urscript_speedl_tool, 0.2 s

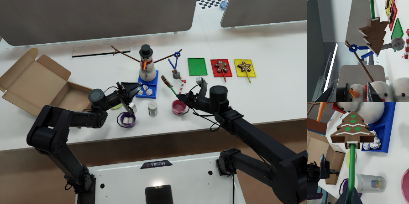R 98 667 404, -76 36 54, 51 85 13, 6. L -81 647 447, 87 -5 50, 3 100 5, 34. Camera 824, -2 87 49, 100 2 0

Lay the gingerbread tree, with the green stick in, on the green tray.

speedl(in_tool([0.077, 0.122, -0.023, -0.56, 0.12, -0.37]), a=5) # right
rq_move(255) # right
speedl(in_tool([-0.001, 0.002, -0.001, 0.00, 0.00, 0.00]), a=5) # left
rq_move(156) # left
